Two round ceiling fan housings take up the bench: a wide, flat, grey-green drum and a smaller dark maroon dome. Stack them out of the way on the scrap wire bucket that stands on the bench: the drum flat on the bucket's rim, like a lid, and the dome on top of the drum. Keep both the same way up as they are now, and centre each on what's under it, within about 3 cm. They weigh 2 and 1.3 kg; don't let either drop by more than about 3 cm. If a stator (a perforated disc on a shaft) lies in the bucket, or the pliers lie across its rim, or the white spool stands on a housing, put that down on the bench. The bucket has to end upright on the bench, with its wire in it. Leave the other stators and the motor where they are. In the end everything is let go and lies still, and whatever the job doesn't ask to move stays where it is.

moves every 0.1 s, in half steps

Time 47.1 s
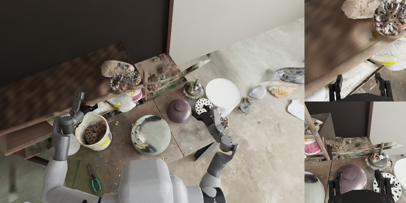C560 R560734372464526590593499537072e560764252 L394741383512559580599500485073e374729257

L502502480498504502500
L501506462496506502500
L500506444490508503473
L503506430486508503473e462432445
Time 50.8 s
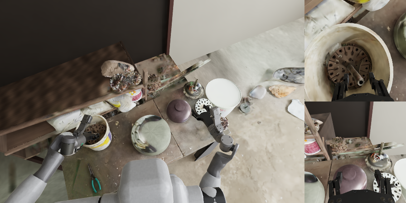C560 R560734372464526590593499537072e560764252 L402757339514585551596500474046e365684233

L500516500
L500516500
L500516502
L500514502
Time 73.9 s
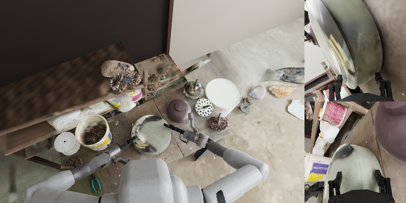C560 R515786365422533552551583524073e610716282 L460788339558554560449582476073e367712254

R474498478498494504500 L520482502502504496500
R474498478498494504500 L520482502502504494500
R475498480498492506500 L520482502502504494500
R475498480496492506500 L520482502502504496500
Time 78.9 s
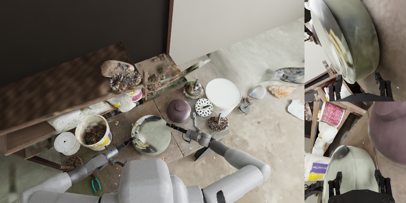C560 R519786366421534551551583524073e610714281 L457787337559553560449583476073e366710251

R483502489 L515498509
R487502491 L511498509
R490504493 L507498509
R490504493 L506500506
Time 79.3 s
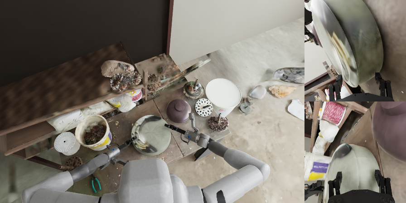C560 R516786365421534551551583524073e610715281 L459787338559553560450583476073e366711253

R492504495 L504498506
R492504495 L504498506
R492502495 L504498506
R492502493500498500500 L504496506
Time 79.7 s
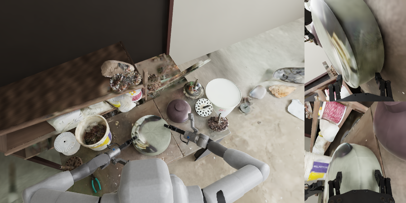C560 R515786364421534551551583524073e610715281 L460787338559554560449583476073e366711253

R492500493 L506494504
R490500493 L508492505502502498500
R487498491500498502500 L510490503
R485498489 L512488503
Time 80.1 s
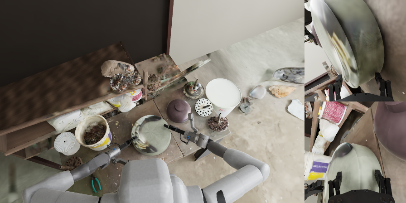C560 R515786364421534551551582524073e610715281 L460787338559554560449583476073e366712253

R481496487500496504500 L514486503
R479496484498494504500 L516486503504502496500
R479496486498494504500 L516486503504504496500
R479496486498494504500 L516486503504504496500
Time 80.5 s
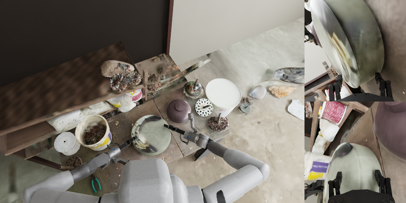C560 R515786364421534551551582524073e610715281 L460787338559554560449583476073e366712253

R479496486500496504500 L516486503
R479496486500496504500 L516486503
R479496484498496504500 L516486503
R479496484498496504500 L516486503
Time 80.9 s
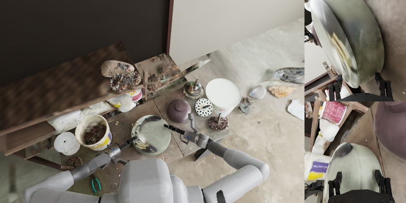C560 R515786364421534551551582524073e610715281 L460787338559554560449583476073e366712253

R479496484498496504500 L516486503
R479496484498494504500 L516486503
R479496484498494504500 L516486503
R479496484498494504500 L516486503
R479496484500496504500 L516486503
R479496484500496504500 L516486503
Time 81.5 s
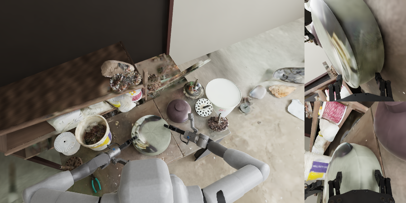C560 R515786364421534551551582524073e610715281 L460787338559554560449583476073e366712253

R479496484498496506500 L516486503
R479496486498494506500 L516486503
R479496484498494504500 L516486503
R479496484498496504500 L516486503
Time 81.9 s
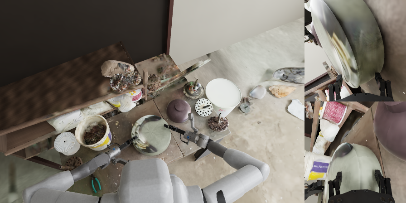C560 R515786364421533551551583524073e610715281 L460787338559554560449583476073e366712253

R479496484 L516486503
R479496484500494504500 L516486503
R479496484500494504500 L516486503
R485498491498498502500 L510490501502502498500
